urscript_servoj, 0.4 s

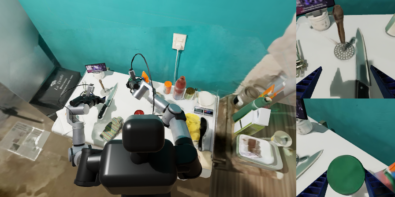R joints -81 -13 51 -48 -32 46 -52, 655 70 113, 75 30 -58, 37 -93 0, 65. L joints -22 31 18 -103 43 72 106, 533 327 101, 77 -21 -60, -27 -96 -1, 103. Camera -122 -38 1167, 50 -1 -87, -2 -100 0
servoj([-1.4185, -0.2194, 0.8838, -0.8458, -0.5637, 0.8060, -0.9156]) # right
rq_move(95) # right
servoj([-0.3833, 0.5365, 0.3135, -1.7932, 0.7455, 1.2480, 1.8460]) # left
rq_move(0) # left

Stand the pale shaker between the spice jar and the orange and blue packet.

servoj([-1.4751, -0.2652, 0.9371, -0.8935, -0.6298, 0.8336, -0.8805]) # right
rq_move(194) # right
